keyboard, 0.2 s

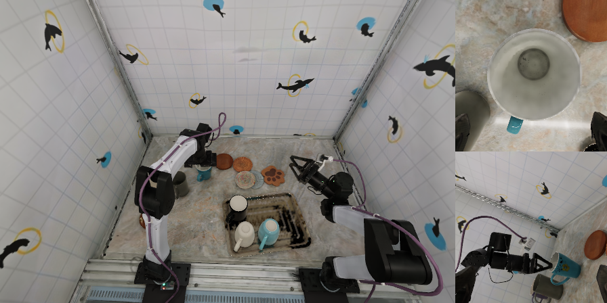R 252 615 478, -68 -9 72, 23 91 33, 96. L -130 731 553, -2 97 24, 100 1 3, 95. Camera 864, -1 75 66, 100 1 0

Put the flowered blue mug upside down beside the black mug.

L> d2 f18 w12 e1
